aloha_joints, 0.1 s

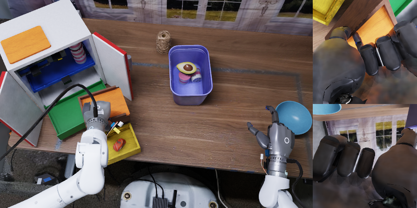R joints -93 -52 -7 -126 -19 -23 -42, 475 -276 167, 75 31 -58, -61 67 -43, 76, tips -67 -120 237, -65 -209 236, -22 -139 132, -6 -145 127, 10 -152 120. L joints 72 59 17 -151 80 59 -61, 410 277 174, 8 6 -100, 86 51 10, 5, tips -46 161 218, -47 175 219, -24 151 121, -4 154 117, 18 153 117. Camera 25 59 1118, 44 5 -90, 11 -99 0
[1.264, 1.028, 0.298, -2.635, 1.399, 1.032, -1.061, 0.06, -0.046, 0.161, 0.218, -0.047, 0.175, 0.219, -0.024, 0.151, 0.121, -0.004, 0.154, 0.117, 0.018, 0.153, 0.117, -1.626, -0.899, -0.125, -2.204, -0.336, -0.404, -0.735, 0.80, -0.067, -0.120, 0.237, -0.065, -0.209, 0.236, -0.022, -0.139, 0.132, -0.006, -0.145, 0.127, 0.010, -0.152, 0.120]

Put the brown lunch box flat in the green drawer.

[1.322, 1.029, 0.205, -2.584, 1.327, 1.065, -0.988, 0.00, -0.046, 0.161, 0.218, -0.047, 0.174, 0.219, -0.024, 0.151, 0.121, -0.004, 0.154, 0.117, 0.018, 0.153, 0.117, -1.626, -0.899, -0.125, -2.204, -0.336, -0.404, -0.735, 0.81, -0.067, -0.121, 0.237, -0.065, -0.209, 0.236, -0.022, -0.139, 0.132, -0.006, -0.145, 0.127, 0.010, -0.152, 0.120]
